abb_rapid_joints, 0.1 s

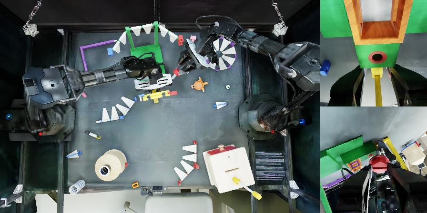R joints -53 21 17 55 69 93, 201 -94 98, -51 56 -65, -85 -28 44, 23. L joints 22 35 -7 -15 66 -73, 112 11 19, -25 -4 -97, 18 -98 -1, 31. Camera -20 6 857, 9 -2 -100, -1 -100 2
T_ROB_R: MoveAbsJ [-52.7,20.6,16.6,54.6,69.3,92.9], vmax, fine, tool0;
T_ROB_R: g_MoveTo 23.0;
T_ROB_L: MoveAbsJ [21.9,35.0,-7.2,-14.7,66.0,-73.4], vmax, fine, tool0;
T_ROB_L: g_MoveTo 31.0;

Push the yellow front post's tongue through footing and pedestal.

T_ROB_R: g_MoveTo 0.0;
T_ROB_L: MoveAbsJ [21.5,34.9,-6.9,-15.3,65.8,-73.6], vmax, fine, tool0;
T_ROB_L: g_MoveTo 32.0;
